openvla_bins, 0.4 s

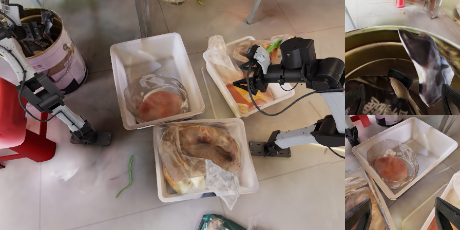R 233 -136 706, -73 -9 67, 43 -83 36, 74. L -611 -387 901, 8 -60 80, 100 5 -6, 88. Camera 1020, 1 -40 -92

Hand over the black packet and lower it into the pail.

128 128 128 128 128 128 191 127 139 108 128 128 127 229
